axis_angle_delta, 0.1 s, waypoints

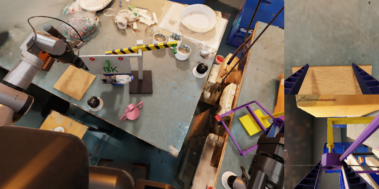R 288 -677 234, 86 -52 -1, 0 0 -100, 40. L 555 247 27, 25 -9 -97, -34 -94 0, 96. Camera 146 -165 762, 35 4 -94, 11 -99 0

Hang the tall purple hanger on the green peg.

right position: -0.6 1.2 0.0; rotation: -0.97 -0.24 0.01 1.0; gripper: 2.7
left position: 0.0 0.0 0.0; rotation: -0.19 -0.36 0.91 0.7; gripper: 9.5
